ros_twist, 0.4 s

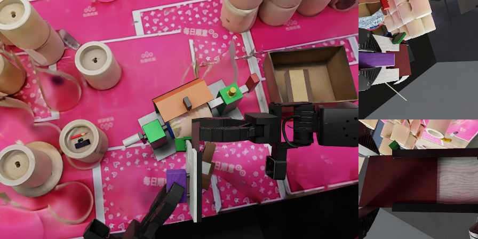R 334 -34 414, 19 97 11, -42 -2 91, 89. L 229 33 366, 62 -74 27, -42 -3 91, 24. Camera 213 28 1021, 24 -6 -97, -25 -97 0

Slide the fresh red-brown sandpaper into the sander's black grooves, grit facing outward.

right_twist: {linear: {x: -0.016, y: 0.004, z: -0.006}, angular: {x: 0.00, y: 0.00, z: 0.00}}
right_gripper: {position: 0.078}
left_twist: {linear: {x: 0.000, y: 0.000, z: 0.000}, angular: {x: 0.00, y: 0.00, z: 0.00}}
left_gripper: {position: 0.000}
